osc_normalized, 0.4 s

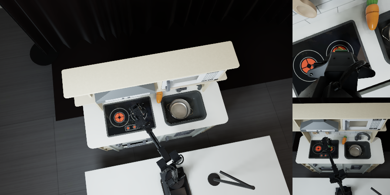R 385 97 150, 25 -10 -96, -41 -91 -1, 25. Camera 109 130 1308, 28 -7 -96, -25 -97 0

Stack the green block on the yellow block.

[0.009, 0.021, -0.040, 0.000, 0.000, 0.000, 0.49]
